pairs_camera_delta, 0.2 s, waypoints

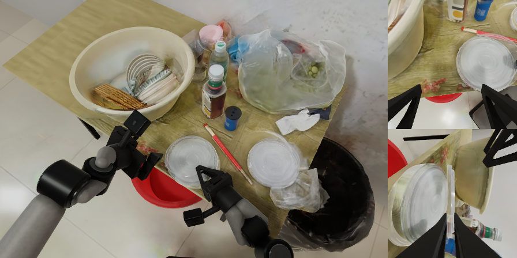R 17 109 655, -58 -52 63, -19 -66 -73, 10. L -119 47 642, 45 -13 88, 76 57 -31, 82. Base. Camera 708, -1 -46 -89

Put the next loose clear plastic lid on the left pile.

R: position x=-1 y=+2 z=+5 rotation rx=-0.3 ry=+0.1 rz=-0.1 grip=-10 | L: rotation rx=+0.0 ry=+0.0 rz=+0.0 grip=-1 | base forward=+0 left=+0 turn_left=+0.0
